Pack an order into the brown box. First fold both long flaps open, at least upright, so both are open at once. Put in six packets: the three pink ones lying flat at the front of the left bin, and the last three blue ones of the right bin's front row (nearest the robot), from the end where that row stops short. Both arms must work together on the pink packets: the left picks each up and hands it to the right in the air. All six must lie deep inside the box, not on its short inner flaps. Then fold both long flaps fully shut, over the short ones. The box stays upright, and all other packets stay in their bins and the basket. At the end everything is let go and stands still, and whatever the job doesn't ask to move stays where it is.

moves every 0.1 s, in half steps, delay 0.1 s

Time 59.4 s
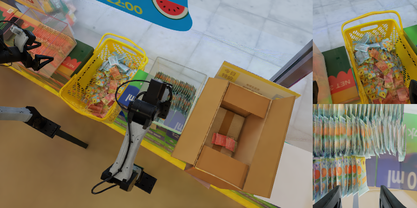C568 R506702326522591535591494460043 L388673379560559554567500425096

R489600501460494531506
R494584497466496525500
R497548490481496515500
R498526488489498508500
R499512485493498504500
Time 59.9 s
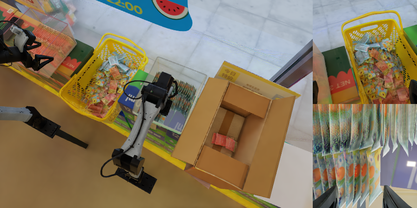C568 R504716328507598517593500462047 L388673379560559554567500425096

R501510486494498501500
R501510486494498501500
R501510486494498501500
R502510487
R502506492
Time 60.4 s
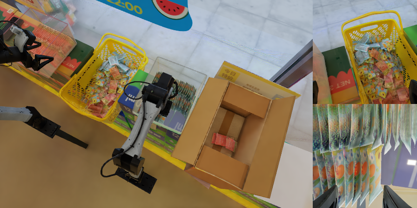C568 R504717327506599515593500463047 L388673379560559554567500425096

R502502495
hold
hold
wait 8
R508510493495502503500
R519522489489504506500
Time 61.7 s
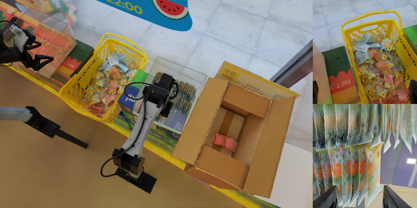C568 R505718326505599514593500463048 L388673379560559554567500425096

R520530491489502504500
R515536499490500503500
R507540505493498504500
R507538510
R506526511
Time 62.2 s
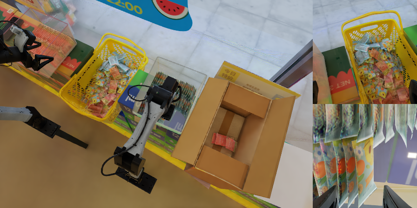C568 R507722323503600509592500461048 L388673379560559554567500425096

R503516510
R504508511
R506508511
R506508511
R504508511
R503508510
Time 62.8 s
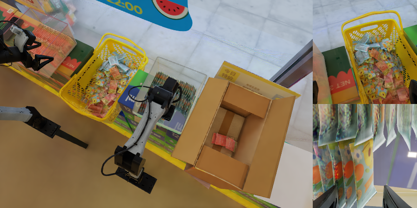C568 R507723324503600509592500462048 L388673379560559554567500425096

R503508505
R503508505
R502506504
R502506504
R502506504
R502506504
R502504504
R502504504
R502504504
R502504504
R501504502
R501504502
R501504502
R501504502
R509502500
R516500496
R522500495
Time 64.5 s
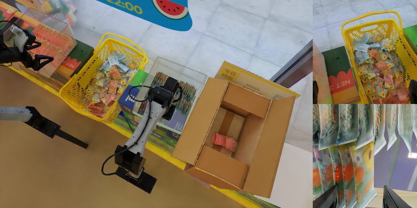C568 R507724324501600510593503462048 L388673379560559554567500425096

R529500491
R534498488497502495500
R540498485495502491500
R534498486493502490500
R526500488493500492500
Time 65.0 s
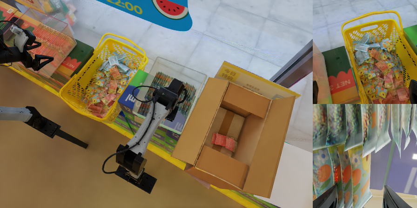C568 R510724323499599511592505462048 L388673379560559554567500425096

R520488491493500492500
R518478490493500492500
R505474497495500491500
R494470501499502489500
R481472503500502491500
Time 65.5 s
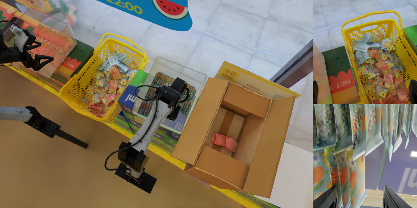C568 R512724324500600508593503462048 L388673379560559554567500425096

R470472507502502492500
R475474504503502494500
R486474499504504495500
R493474492503504496500
R493474492
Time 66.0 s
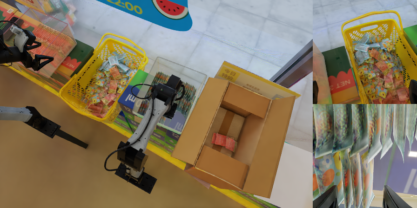C568 R509723325501600507593502462048 L388673379560559554567500425096

R494474494504502495500
R495474496504502495500
R495478496504502495500
R496482497
R495486496
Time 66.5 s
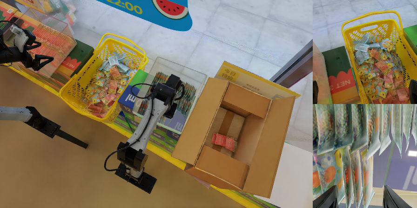C568 R509722325502600507592501461048 L388673379560559554567500425096

R496486497
R498490496
hold
hold
hold
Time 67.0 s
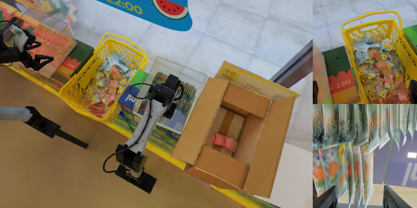C568 R508720325503600509592500461048 L388673379560559554567500425096

hold
R500518500
R502532499
R501544497
R502548495
R503546494
R504544491
R502532492496500502495
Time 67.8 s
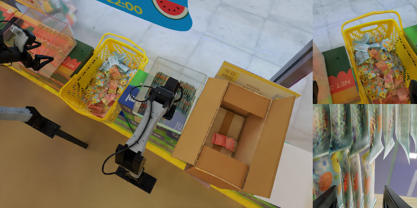C568 R508727325504600509592500461048 L388673379560559554567500425096

R501522493496498502495
R502514495498498501492
R503514496498498501492
R502514495498498501492
R503514496498498501492
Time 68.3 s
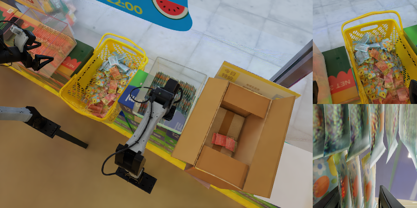C568 R508728325503600509592500461037 L388673379560559554567500425096

R503512496498500501492
R503508496498500501492
R504506495498500501492
R505504497497502499492
R504504498497502499492
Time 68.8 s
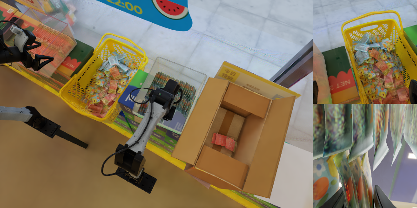C568 R508729324502600509593501464027 L388673379560559554567500425096

R505504497497504499492
R505504497497504499492
R505502497497504499495
R504502498497504499495
R503488496500504500506
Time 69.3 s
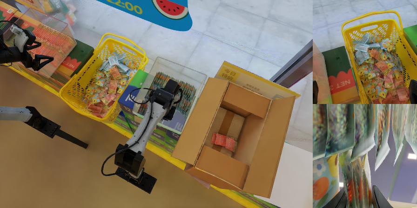C568 R508729324502600509593501463025 L388673379560559554567500425096

R501472493
R502446495507502496500
R502418495514502492500
R506390494527504483500
R506370499538504474500
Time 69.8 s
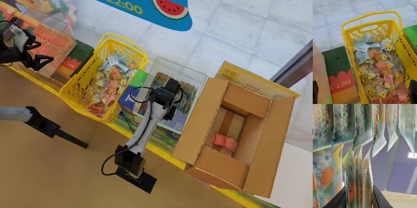C568 R508723323503599510592501462024 L388673379560559554567500425096

R509342500556506460500
R515320499565508448500
R514314497569508447500
R510318497565508448500
R514346497557506458500
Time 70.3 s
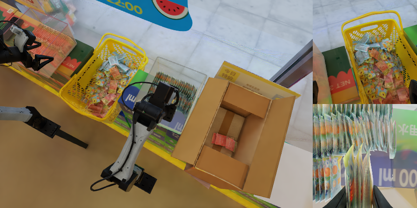C568 R513692322535582546587489452024 L388673379560559554567500425096

R518368495551504463500
R512402498538500474500
R509424495528498480500
R512424493526496481500
R519412492530496477500
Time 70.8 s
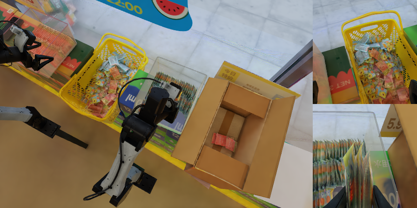C568 R520675321553560560581487442024 L388673379560559554567500425096

R524380478540496465500
R524356464546494455500
R538376436525502459500
R551416422500510470500
R571458418475520484500
